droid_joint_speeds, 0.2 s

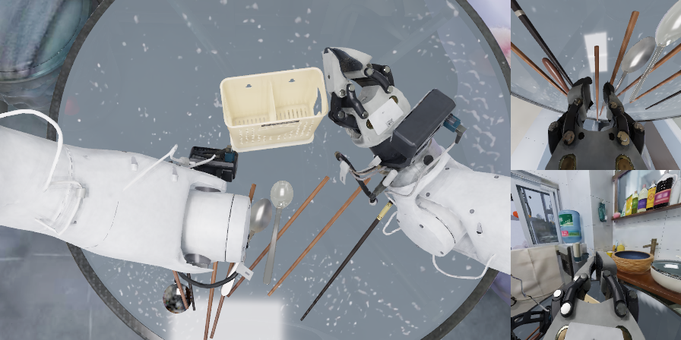R joints -2 -59 -42 -87 0 6 -74, 496 -27 323, 58 67 46, 77 -63 -5, 0. L joints -9 -76 47 -100 -77 41 1, 306 97 31, 5 0 -100, -2 -100 0, 19. Camera 212 30 943, 22 2 -97, 10 -100 0

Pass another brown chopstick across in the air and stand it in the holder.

[-0.10, 0.08, 0.17, -0.01, -0.14, 0.01, 0.12, 1.00, 0.09, -0.04, 0.04, 0.08, 0.06, -0.05, 0.01, 0.84]
